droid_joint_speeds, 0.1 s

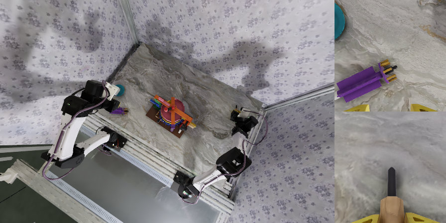R joints -14 138 94 7 -24 -15, 611 -384 19, 80 22 -56, 24 -97 -3, 15. L joints 5 62 79 -84 2 5, 206 321 251, 38 1 -92, 3 -100 0, 26. Camera 168 -44 942, 20 11 -97, 50 -87 0

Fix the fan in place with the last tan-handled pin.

[-0.01, -0.01, 0.02, 0.00, -0.01, -0.01, 1.00, 0.00, 0.00, 0.00, 0.00, 0.00, 0.00, 0.73]
